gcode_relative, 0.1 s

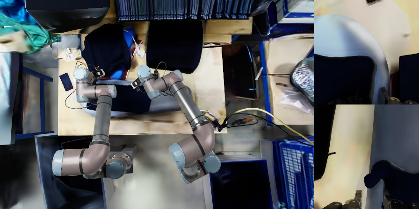R 563 81 126, 0 0 -100, -100 4 0, 36. L 576 427 125, 0 0 -100, 100 -3 0, 31. Camera 297 28 1543, 7 -1 -100, -6 -100 0

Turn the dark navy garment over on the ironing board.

T1 G91 G1 X0.0 Y-0.1 Z-0.4 A0.0 B0.0 C0.0 S0.3
T2 G91 G1 X0.0 Y-0.1 Z1.3 A0.0 B0.0 C0.0 S0.0
